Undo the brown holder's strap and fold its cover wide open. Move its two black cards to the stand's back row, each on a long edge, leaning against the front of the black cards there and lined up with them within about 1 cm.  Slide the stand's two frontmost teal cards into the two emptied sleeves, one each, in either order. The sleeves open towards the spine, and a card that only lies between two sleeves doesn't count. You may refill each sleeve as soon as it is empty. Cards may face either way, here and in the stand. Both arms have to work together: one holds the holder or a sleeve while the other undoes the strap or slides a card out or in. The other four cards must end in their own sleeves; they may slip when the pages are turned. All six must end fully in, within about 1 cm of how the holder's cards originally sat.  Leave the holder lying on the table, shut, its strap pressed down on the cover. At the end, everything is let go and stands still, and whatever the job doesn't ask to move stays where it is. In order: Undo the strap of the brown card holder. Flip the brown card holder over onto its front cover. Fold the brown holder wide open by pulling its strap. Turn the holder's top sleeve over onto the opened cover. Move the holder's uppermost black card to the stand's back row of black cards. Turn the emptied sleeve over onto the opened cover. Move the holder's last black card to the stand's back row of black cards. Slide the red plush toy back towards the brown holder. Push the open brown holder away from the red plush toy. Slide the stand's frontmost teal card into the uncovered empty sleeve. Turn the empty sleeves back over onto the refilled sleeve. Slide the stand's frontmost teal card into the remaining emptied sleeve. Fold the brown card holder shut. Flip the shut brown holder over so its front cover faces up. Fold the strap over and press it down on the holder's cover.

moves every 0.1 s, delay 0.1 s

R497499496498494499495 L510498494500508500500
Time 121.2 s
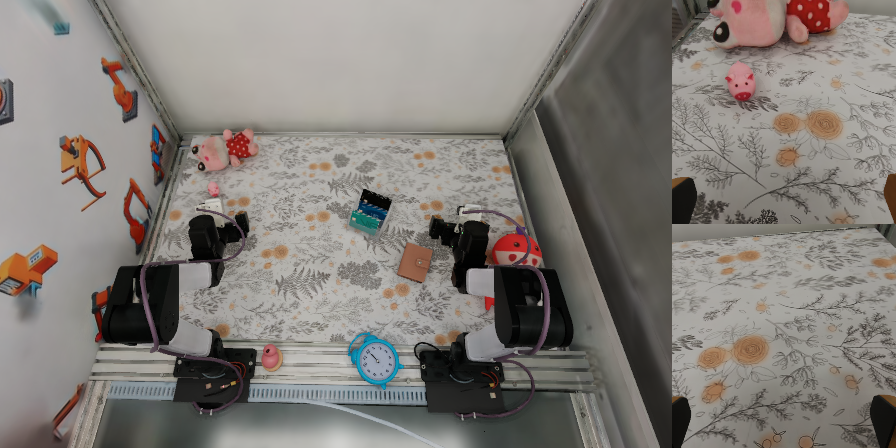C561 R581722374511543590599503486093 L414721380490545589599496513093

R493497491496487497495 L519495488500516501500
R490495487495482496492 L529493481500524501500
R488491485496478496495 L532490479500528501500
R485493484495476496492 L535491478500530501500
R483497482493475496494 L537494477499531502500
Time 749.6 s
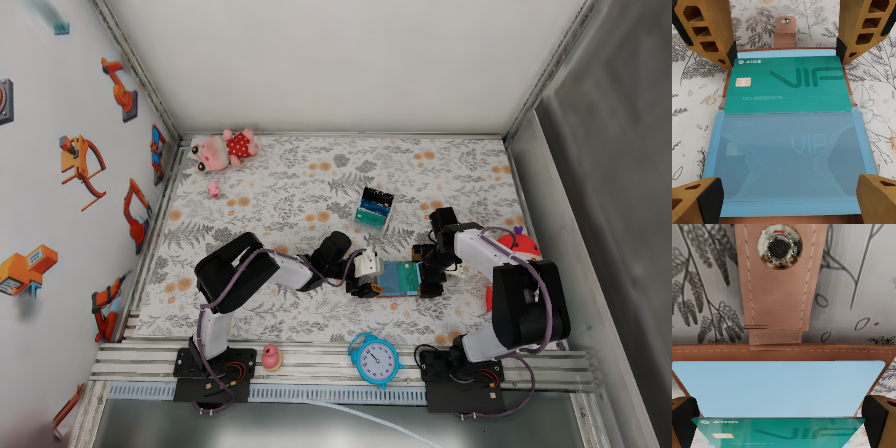C561 R551737334472596499502499400084 L527734333587549501502499400066

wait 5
R499499500
R498499500
R497499500
R497499500
R496499500
R496499500
R496499500
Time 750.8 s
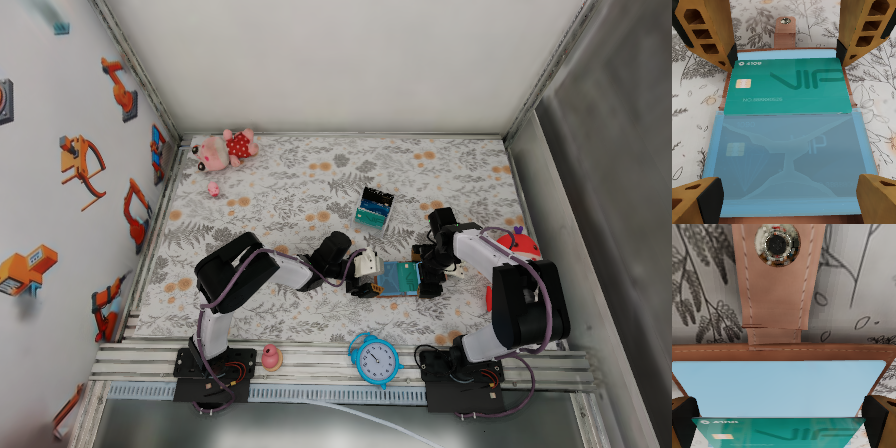C561 R551737334473596499502499400084 L527734333587549501502499400066

R496498500
R497498500
R497498500
R497498500
R497498500
R497498500
R497498500
R497498500
R497498500
R497498500
R497498500
R497499500
R497498500
R496498500
R496498500
R496497500
R496497500
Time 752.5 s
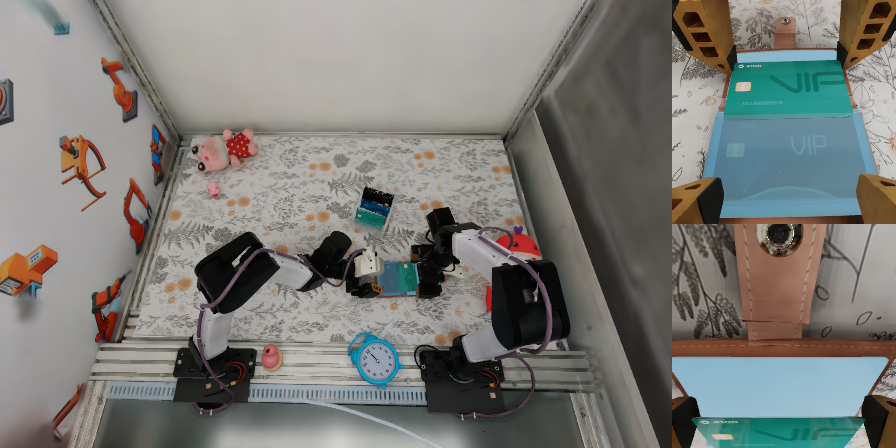C561 R549737334473596499503499400084 L527734333587549501502499400066

R498497501
R499497501
R500497501
R501497501
R501498501
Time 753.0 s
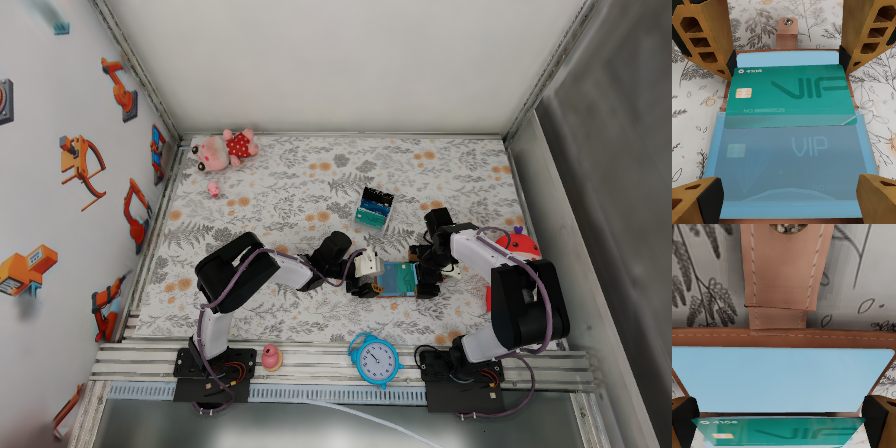C561 R549737334472596498503499400084 L528734333587549501502499400066

R501497501
R501497501
R501498501
R501498501
R501498501
R502498502
R501497502
R501498501
R501498501
R500498501
R498498501
R497499501
R496499501
R496499502
R496500502
R496500502
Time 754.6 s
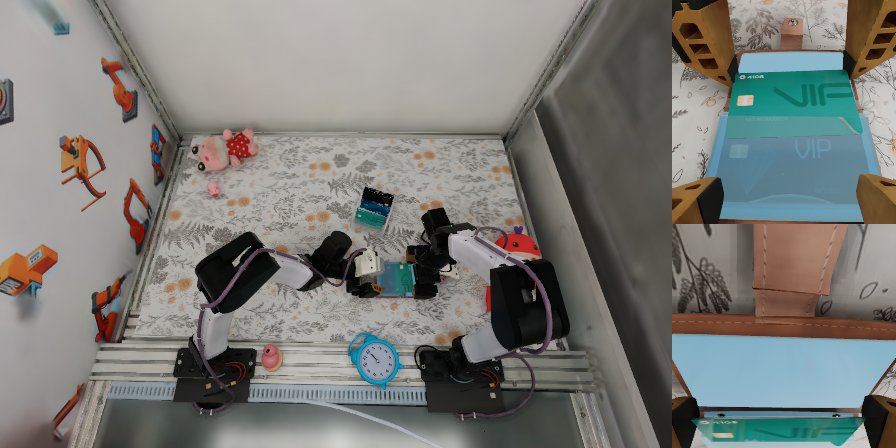C561 R547737333472596498504499400084 L528734333587549501502499400066

R496500502
R497500502
R499500503
R500501503
R500500503
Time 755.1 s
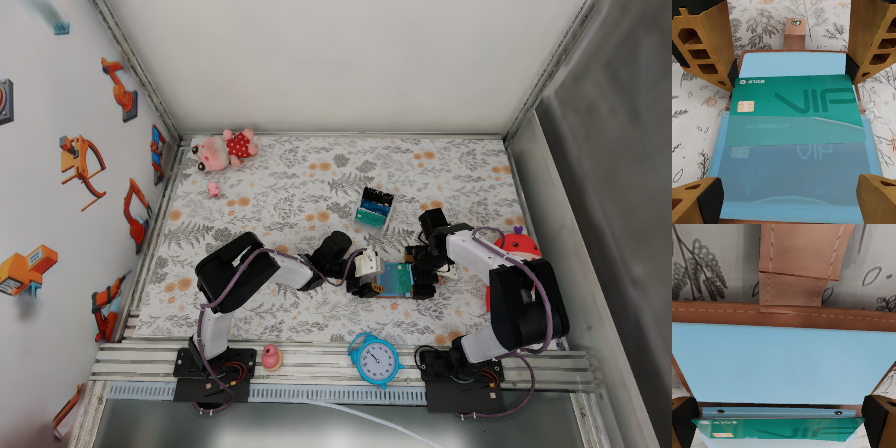C561 R546737333472596498503499400084 L528734333587549501502499400066

R500500503
R500500503
R500500503
R500500503
R500500503
R500500503
R500500503
R500500503
R500500503
R500500502
R500499502
R501499502
R501498501
R501497501
R501497501
R501497501
R501497501
R501497501
R501497501
R501497501
R501497501
R501497501
R501497501
R501497501
R501497501
R501498501
R501498501
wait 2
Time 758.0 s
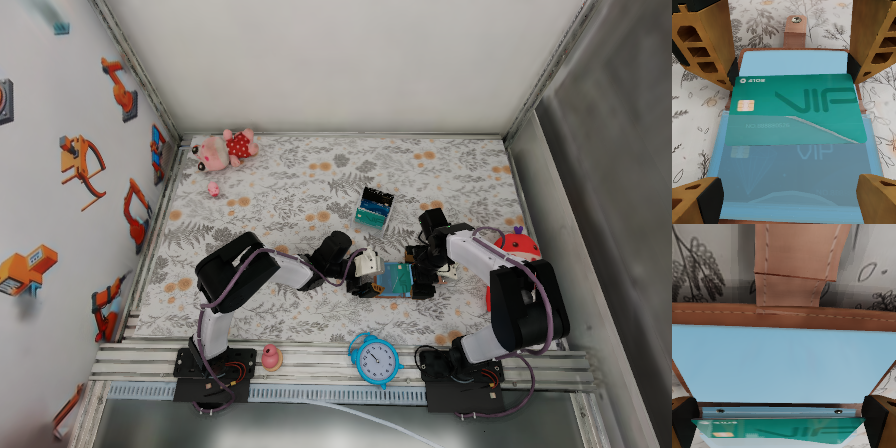C561 R546736333472596498502499400084 L528734333587549501502499400066

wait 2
R499500500 L500503500
R498500500 L501505501
R497501500 L501505501
R495501500 L500505500
R494502500501501500500 L500505500
R492502500 L500505501
R491502500 L500505501
R490503500 L500505500
R489504500500501502500 L500505500
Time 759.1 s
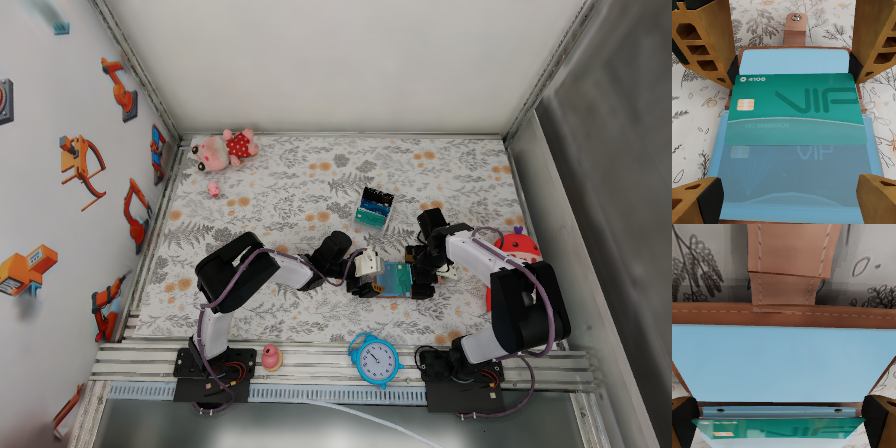C561 R546736333474596499501499400084 L528734333587549501502499400066

R487504500 L500505500
R486505500 L500505500
R485505500500501503500 L500505500
R485505500500500504500 L500505500
R485504501500500505500 L500505500
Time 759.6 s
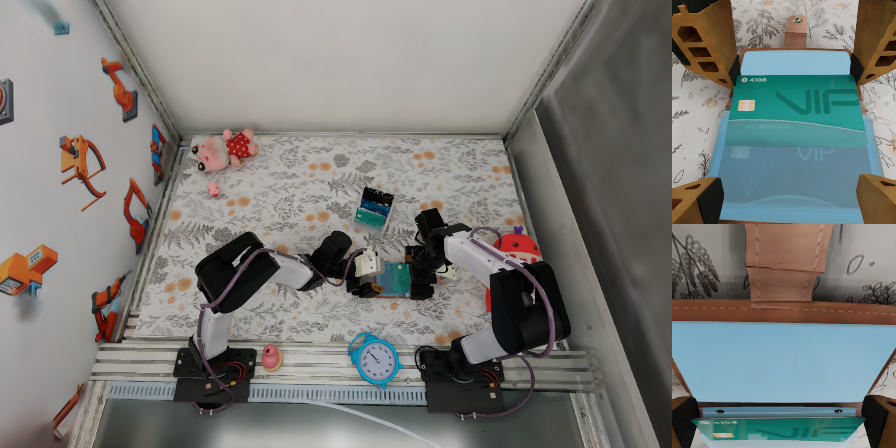C561 R545736333476597499499499400084 L528734333587549501502499400066

R485504501500499505500 L500505500
R485504501500499505500 L500505500
R485504501500499505500 L500505500
R485504501501499505500 L500505500
R485504501501499505500 L500505500
R485504501500499505500 L500505500
R485504501500499506500 L500505500
R485504501500499506500 L500505500
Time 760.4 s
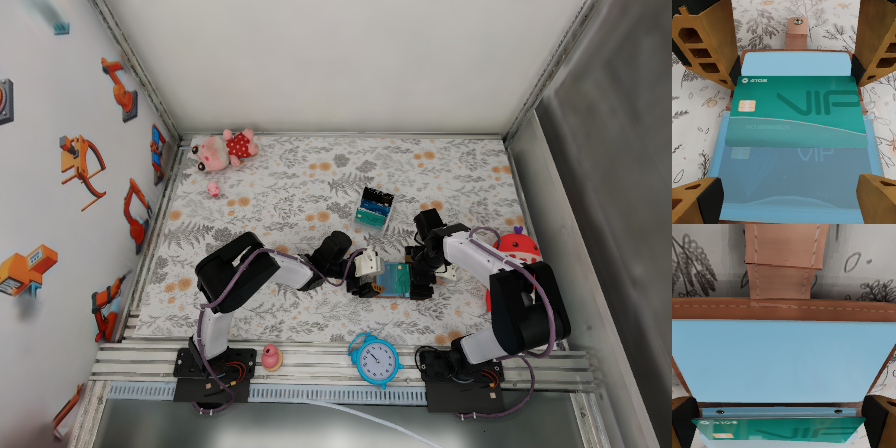C561 R545736333477597499498499400084 L528734333587549501502499400066

R485504501500499506500 L500505500
R485504501500499506500 L500505500
R485504501500499506500 L500505500
R488504501500499506500 L500503501
R492504500500499505500 L500501501
R495505500500499505500
R498505500500499505500
R500505499500500505500
R503506499500499505500
R502506499500499505500
R501505500500499504500
R501505500
R501505500
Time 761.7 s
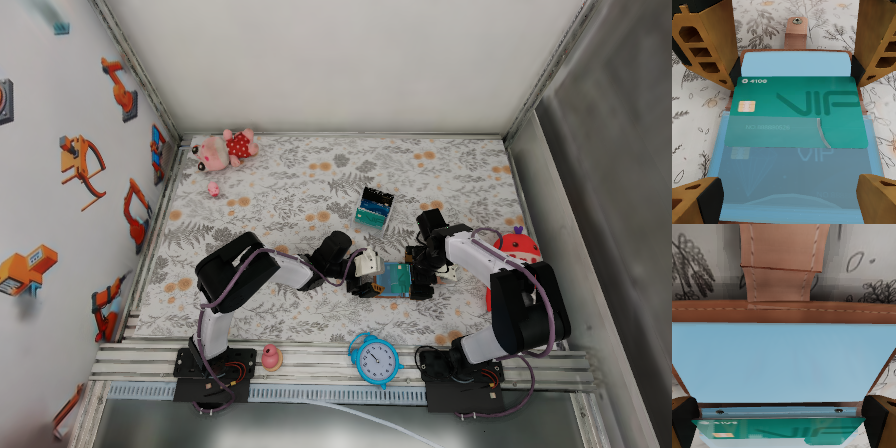C561 R545736333473596499498498400084 L528734333587549501502499400066

R501505500
R501505500
R501505500
R501505500
R501505499
R502504499
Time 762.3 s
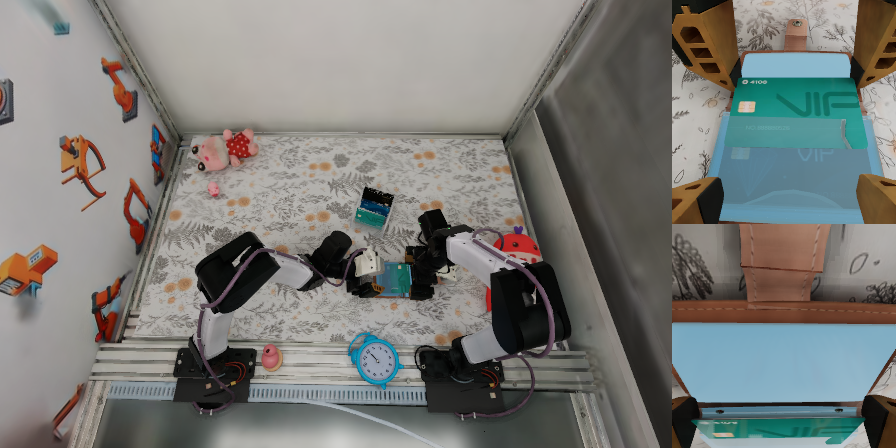C561 R545736333471596499499499400084 L528734333587549501502499400066

R502504499
R502504499
R502504498
R502504498
R503504498
R503504498
R503504498
R503504498
R503504498
R503503498
R502503499
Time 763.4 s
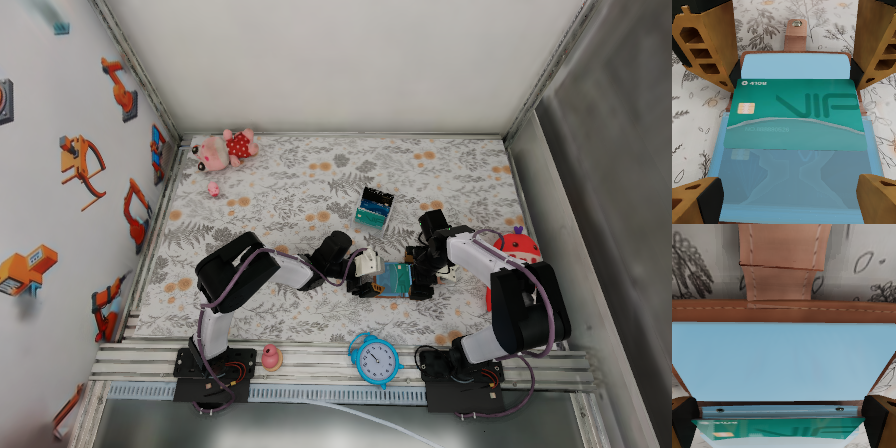C561 R545737333470595500498499400084 L528734333587549501502499400066

R502503499
R502503499
R502503499
R502503499
R502503499
R502503498
R502503498
R502503498
R502503499
R502503498
R502502499
R502502499
R502502499500499498514
R502502499500499498509
R502502499500499498507
R504503498
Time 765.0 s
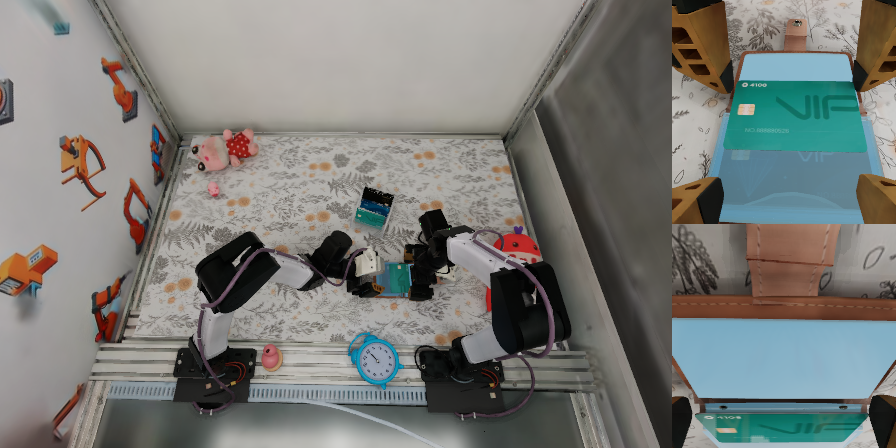C561 R544737333469595501499500400092 L528734334587549501502499400066

R504503497499500497500
R505503496498500497500
R505503496498500497500
R505503496498500497500
R505503496498500497500
R505503496498500496500
R505503496499500496500
R505503496499500496500
R505503496498500496500
R505503497499500496500
R505503497499500496500
R505503496499500496500
R505503496499500496500
R506503496498500496500
R506503496498500496500
R509503497499501496500
R517501497499502497500
R520500497499503497500
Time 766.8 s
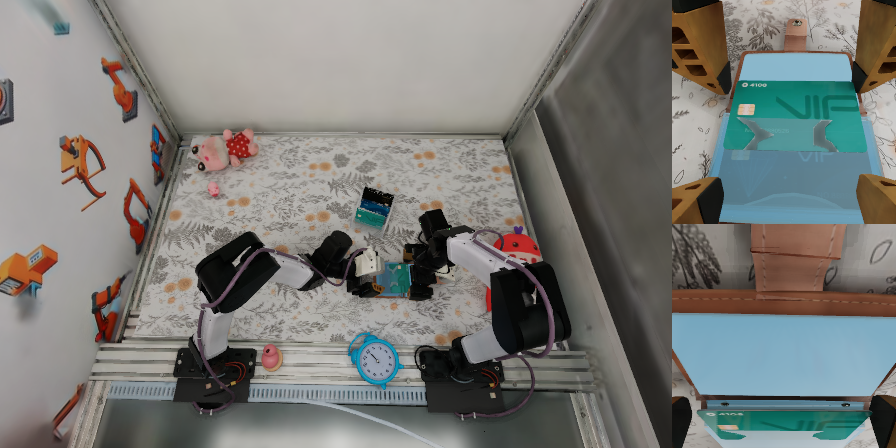C561 R545737334468595501498500400092 L528734334587549501502499400066

R517500497499502497500
R510499494499500497500
R507499494499499496500
R506499494499500496500
R506499494499500497500
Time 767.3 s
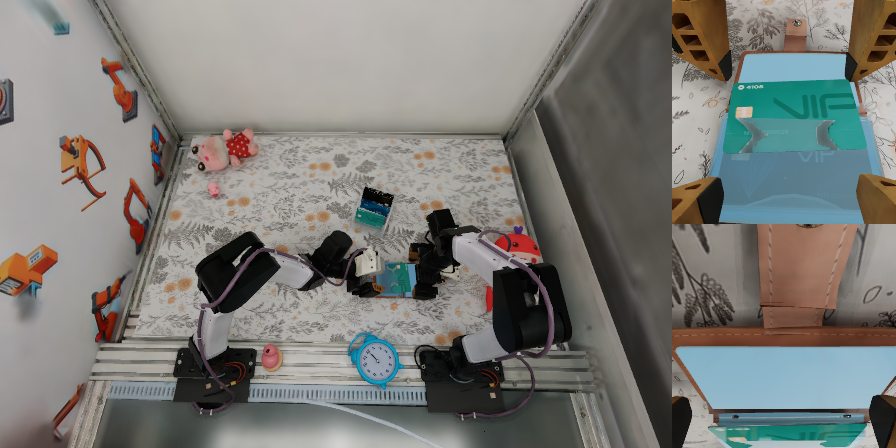C561 R548737334468595502496500400092 L528734334587549501502499400066

R506499494499500496500
R506499494499500496500
R506499494498500496500
R506499494499500496500
R506499494499500496500
R506499494498500496500
R506499494499500496500
R506499494499500496500
R506499494498500496500
R506499494498500496500
R506499494499500496500
R506499494499500496500
R506499494499500497500
R506499494498500496500
R506499494498500496500
R506499494498500496500
R506499494499500496500
R506499494499500496500
R506499495499500497500
R506500494498500497500
R506500494498500497500
R506500495498500497500
R506500495499500497500
R506500495499501497500
R506500495499501497500
R506500495499501497500
R506500495499501497500
R506501495498501497500
R505501496498501497500
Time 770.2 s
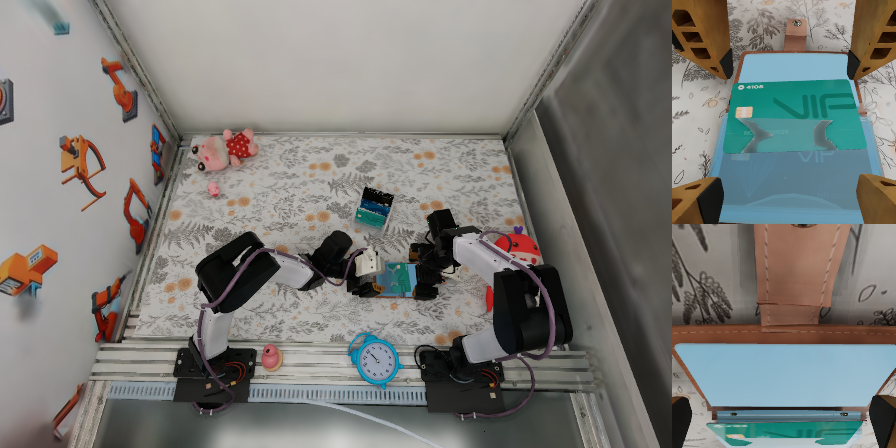C561 R548736334468595502497501400092 L528734334587549501502499400066

R504501496498500497500
R504501497
R504501498
R503501499
R503501499
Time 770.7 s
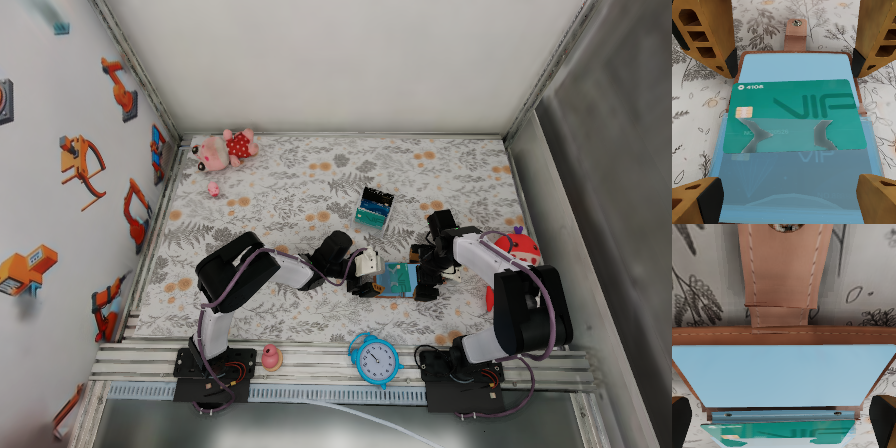C561 R548736333469595501496500400092 L528734334587549501502499400066

R503501499
R503501499
R503501499
R503501499
R503500499
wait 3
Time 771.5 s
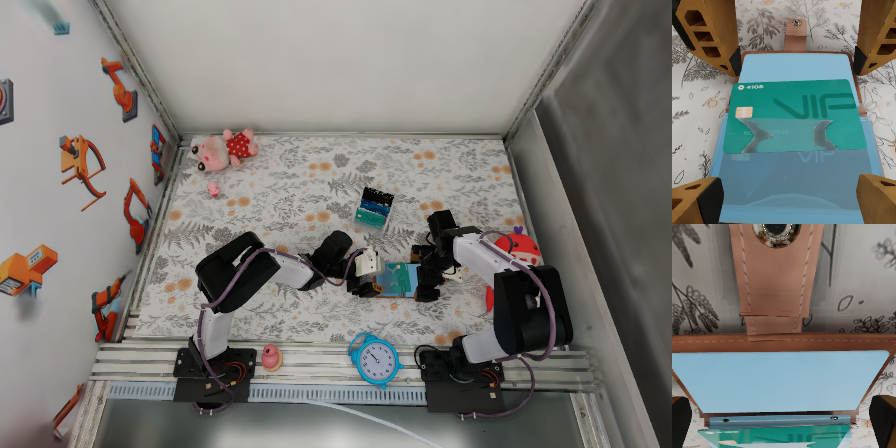C561 R549737332471596500496499400092 L528734334587549501502499400066

hold
R499499502501500500480
R499499502501500500480
R500499502501500500489
R500499502
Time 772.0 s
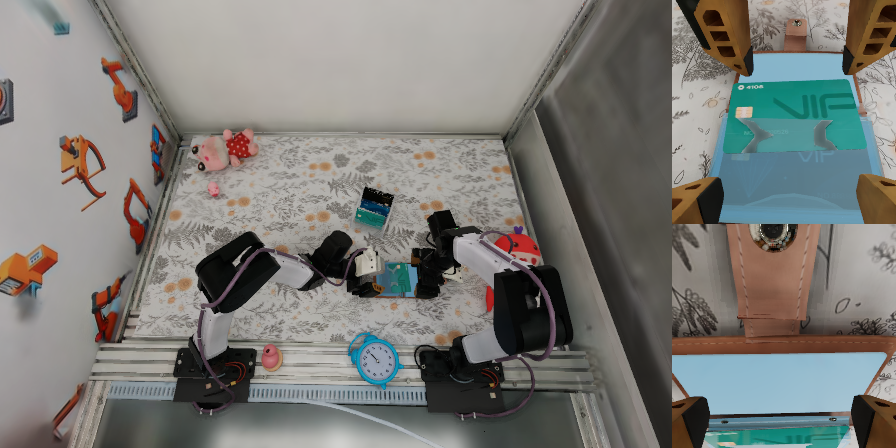C561 R549737332471596500496499400073 L528734334587549501502499400066

R500499502
R499499502
R499499502501500501479
R499499502501500501479
R499499502501500501488
R499499502
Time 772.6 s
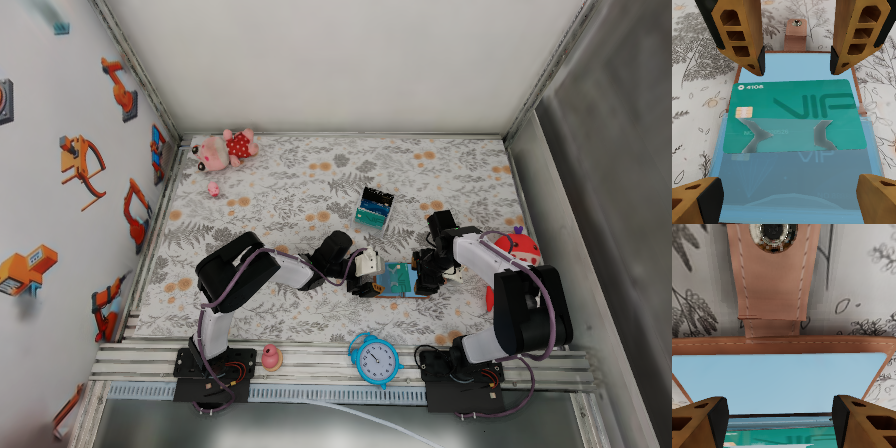C561 R549737332471596500496499400053 L528734334587549501502499400066

R499499502
R499499502
R499499502
R499499502
R499499502
R499499502
R499499502
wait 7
R498500501 L500501500
R496500501 L501502501
R495500501 L501502501
R493501500 L500503500
R493501500 L500503500
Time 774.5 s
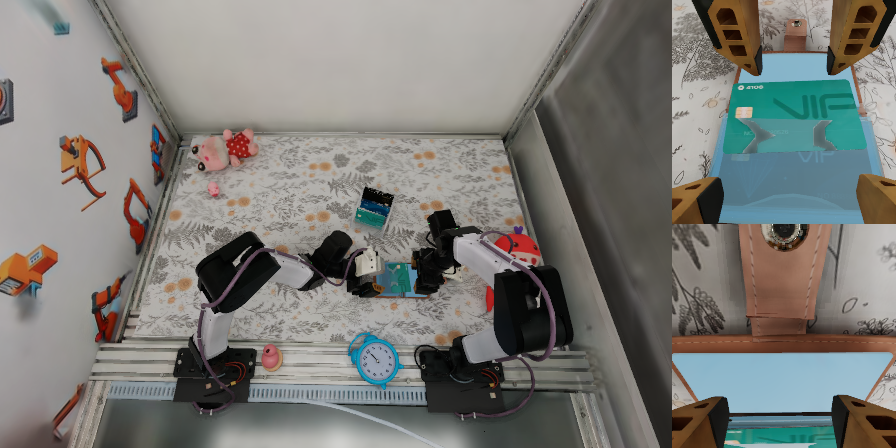C561 R549736333471596501497500400053 L528734334587549501502499400066

R492501499 L500503500
R491501499 L500503500
R491501499 L500503500
R491501499 L500503500
R491501499 L500503500
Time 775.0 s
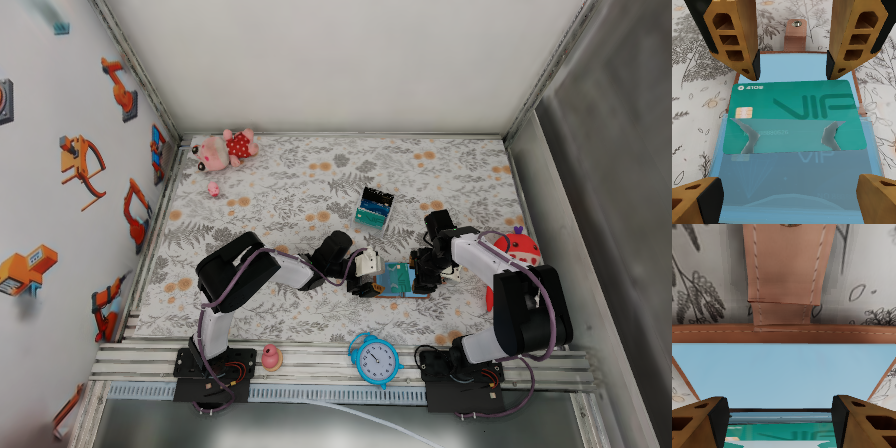C561 R548736333471596501497500400053 L528734334587549501502499400066

R490501499 L500503500
R489501500 L500503500
R489501500 L500503501
R488501500 L500503501
R489501500 L500503500
